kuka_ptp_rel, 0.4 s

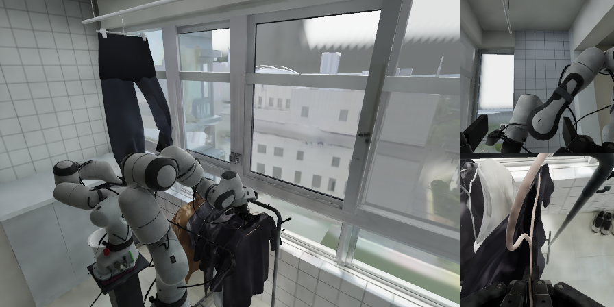R joints -18 -17 22 -156 15 161 -10, 483 -218 1314, 36 -1 -93, 0 -100 1, 6. L joints -56 -78 83 -150 -38 110 108, 350 160 1580, -5 -93 37, -100 3 -5, 88. Camera -344 -856 2104, 69 63 -36, 67 -74 0

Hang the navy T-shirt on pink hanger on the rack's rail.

R: PTP_REL {A1 -3.40, A2 11.27, A3 1.37, A4 9.89, A5 -11.11, A6 0.56, A7 5.81}
R: GRIP(0.1)
L: GRIP(87.9)
